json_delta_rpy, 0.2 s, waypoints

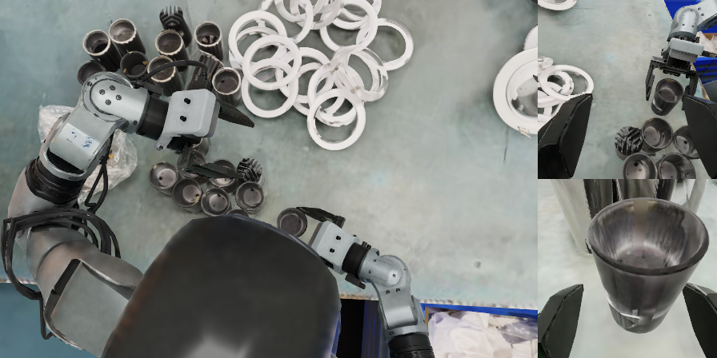R 168 -8 24, 8 92 -39, 100 -9 -2, 67. L 221 98 203, 16 -86 -48, -98 -19 1, 65. Camera 95 4 734, 19 8 -98, 39 -92 0

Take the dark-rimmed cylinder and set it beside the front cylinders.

{"right": {"position": {"x": 2.1, "y": -1.8, "z": 2.4}, "rotation": {"roll": 0.2, "pitch": -0.5, "yaw": -0.2}, "grip": 0.83}, "left": {"position": {"x": 0.0, "y": -0.1, "z": 0.1}, "rotation": {"roll": -0.1, "pitch": -0.1, "yaw": 0.0}, "grip": 0.81}}
